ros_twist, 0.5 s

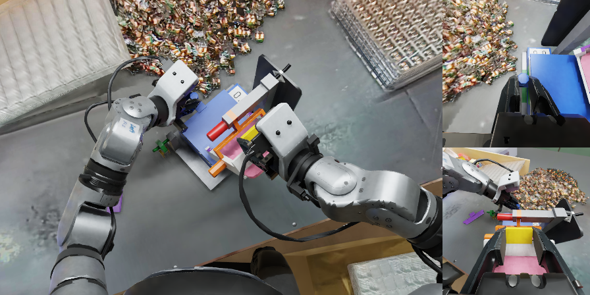R 288 -43 191, 61 58 -54, 69 -72 1, 40. L 396 61 76, 52 -53 -67, -72 -69 -2, 16. Camera 107 3 718, 28 0 -96, 2 -100 0

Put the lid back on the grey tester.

right_twist: {linear: {x: 0.000, y: 0.000, z: 0.000}, angular: {x: 0.00, y: 0.00, z: 0.00}}
right_gripper: {position: 0.000}
left_twist: {linear: {x: 0.001, y: 0.000, z: -0.006}, angular: {x: 0.00, y: 0.00, z: 0.00}}
left_gripper: {position: 0.000}
